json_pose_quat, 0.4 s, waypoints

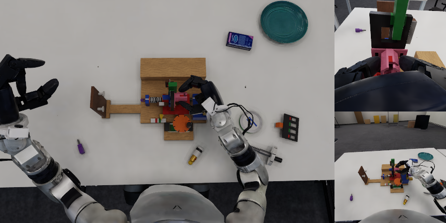R 351 -14 135, 2 95 -33, 100 0 5, 26, tips -20 63 119, -20 104 119, -53 46 56. L 318 261 391, 59 -79 -15, 47 18 87, 38, tips 9 60 125, 14 113 123, 51 52 62. Camera 147 23 832, 22 1 -98, 3 -100 0
{"right": {"position": [0.351, -0.014, 0.135], "rotation": [0.394, -0.565, -0.586, -0.427], "gripper": 0.026, "thumb": [-0.020, 0.063, 0.119], "index": [-0.020, 0.104, 0.119], "middle": [-0.053, 0.046, 0.056]}, "left": {"position": [0.318, 0.261, 0.391], "rotation": [0.648, 0.638, 0.412, 0.047], "gripper": 0.038, "thumb": [0.009, 0.060, 0.125], "index": [0.014, 0.113, 0.123], "middle": [0.051, 0.052, 0.062]}}

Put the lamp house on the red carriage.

{"right": {"position": [0.346, -0.012, 0.134], "rotation": [0.398, -0.561, -0.590, -0.423], "gripper": 0.011, "index": [-0.020, 0.105, 0.119]}, "left": {"rotation": [0.648, 0.639, 0.412, 0.047], "gripper": 0.043}}
